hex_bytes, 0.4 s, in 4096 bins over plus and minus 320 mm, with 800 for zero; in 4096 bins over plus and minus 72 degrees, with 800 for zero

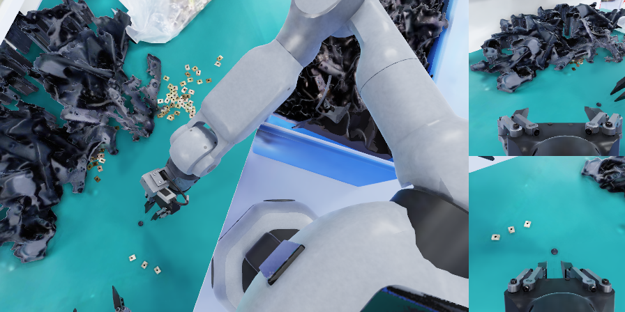R -212 870 32, -48 79 -38, -62 0 79, 23. L -298 773 -149, -40 59 70, 86 -2 51, 90. Camera 906, 0 98 21, 100 0 0

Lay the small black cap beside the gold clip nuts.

8418158EB801803803BCE800800800800800800000
